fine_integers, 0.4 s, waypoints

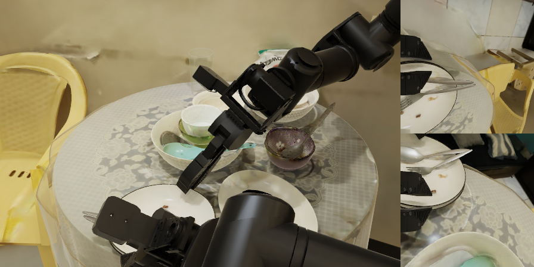R 407 205 61, 46 42 -78, 1 -88 -47, 20. L 401 403 61, 65 -26 -71, 10 -90 42, 19. Camera 55 805 630, 40 -74 -54, -89 -46 -1
40651,20517,6058,-25829,1421,-6405,1951,40123,40298,6105,25898,3427,9321,1909

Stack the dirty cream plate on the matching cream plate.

40732,20468,6104,-25810,1483,-6413,2002,40002,39895,5990,25855,3390,9197,2013
